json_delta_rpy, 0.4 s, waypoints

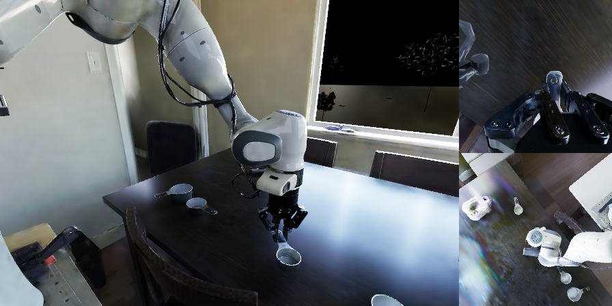R 545 -195 49, -1 -1 -100, 72 -70 0, 23. Camera 69 -423 478, 71 62 -33, 65 -76 -1

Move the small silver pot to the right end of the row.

{"arm": {"position": {"x": 3.6, "y": 0.6, "z": -5.7}, "rotation": {"roll": 0.3, "pitch": -0.5, "yaw": -0.2}, "grip": 0.00}}
